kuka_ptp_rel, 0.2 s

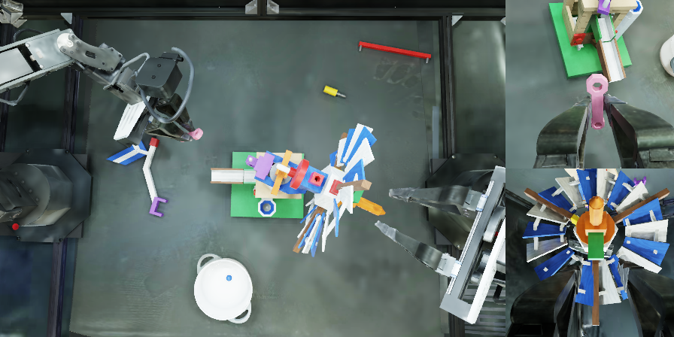R joints 26 -35 27 141 -69 57, -12 -160 325, 31 68 -67, -91 42 1, 32. L joints 44 -6 35 -56 60 79, 115 124 151, -39 -63 -67, -92 25 30, 10. Camera 2 -4 694, 9 2 -100, 1 -100 -2

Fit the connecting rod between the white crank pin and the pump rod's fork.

R: GRIP(32.5)
L: PTP_REL {A1 -1.47, A2 0.43, A3 0.64, A4 -9.43, A5 -0.57, A6 2.82}
L: GRIP(0.0)
